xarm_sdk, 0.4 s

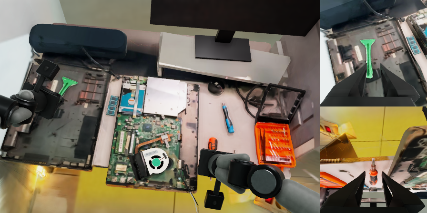R 363 -204 16, 37 -9 -93, 23 97 0, 42. L 570 236 43, 49 -29 -82, -51 -86 0, 33. Camera 171 19 783, 43 -10 -89, -8 -99 7
right.set_servo_cartesian([363.2, -203.5, 16.2, -179.9, 22.1, 166.5])
right.set_gripper_position(397)
left.set_servo_cartesian([570.4, 235.6, 42.7, 179.8, -34.8, -30.5])
left.set_gripper_position(313)

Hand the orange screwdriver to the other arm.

right.set_servo_cartesian([361.7, -203.3, 11.9, -180.1, 21.8, 166.6])
right.set_gripper_position(32)
left.set_servo_cartesian([554.9, 190.4, 103.9, 187.5, -34.9, -59.5])
left.set_gripper_position(382)
